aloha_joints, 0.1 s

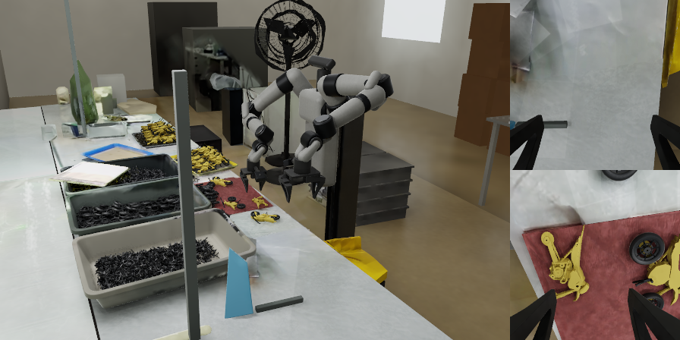R joints -47 26 -78 -122 1 88 -43, 301 -1 80, -1 -1 -100, 100 -3 0, 60. L joints -61 101 -63 -100 3 -13 -70, 308 487 243, -1 -2 -100, -100 1 1, 89. Camera 900 1706 829, -31 -89 -34, -94 33 0
[-1.063, 1.764, -1.106, -1.745, 0.049, -0.220, -1.218, 0.99, -0.827, 0.458, -1.365, -2.138, 0.017, 1.543, -0.756, 0.67]

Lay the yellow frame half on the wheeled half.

[-1.063, 1.764, -1.106, -1.745, 0.049, -0.220, -1.218, 0.99, -0.805, 0.475, -1.338, -2.153, 0.311, 1.562, -0.455, 0.66]
